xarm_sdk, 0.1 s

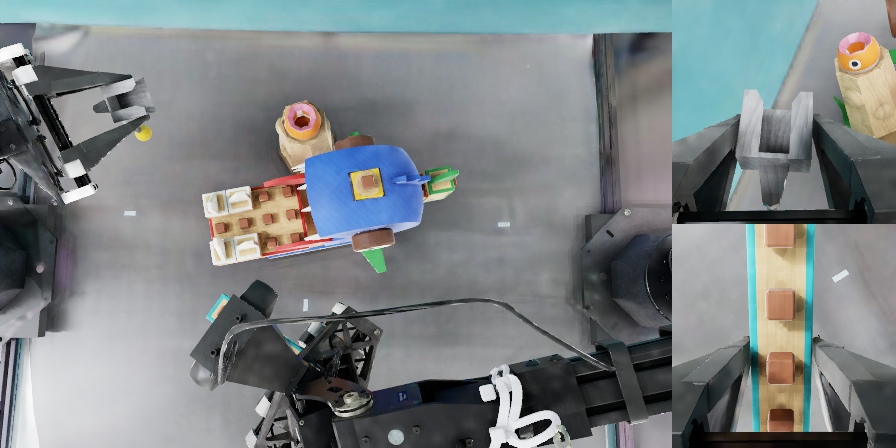R -100 14 181, 8 28 -96, 83 -55 -9, 31. L 171 200 231, 44 -86 -24, -86 -33 -39, 36. Camera -13 -23 721, 12 0 -99, 2 -100 0
right.set_servo_cartesian([-100.0, 14.2, 180.6, -174.4, -16.0, 55.1])
right.set_gripper_position(398)
left.set_servo_cartesian([171.0, 200.5, 230.9, -121.1, -62.9, -124.6])
left.set_gripper_position(466)

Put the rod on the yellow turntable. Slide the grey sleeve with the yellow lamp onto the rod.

right.set_servo_cartesian([-90.8, 9.2, 197.3, -172.7, -17.3, 57.5])
right.set_gripper_position(0)
left.set_servo_cartesian([147.0, 191.5, 229.6, -129.0, -64.6, -118.3])
left.set_gripper_position(0)
